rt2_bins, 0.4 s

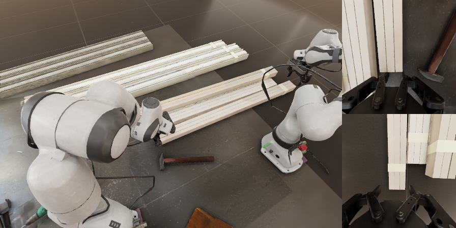R 300 -840 80, -2 1 -100, 100 -1 -2, 88. L 296 145 33, 0 1 -100, -100 2 0, 43. Camera -158 260 979, 51 -23 -83, -42 -91 0

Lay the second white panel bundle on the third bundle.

0 128 132 112 127 128 129 0 131 135 126 127 128 130 0
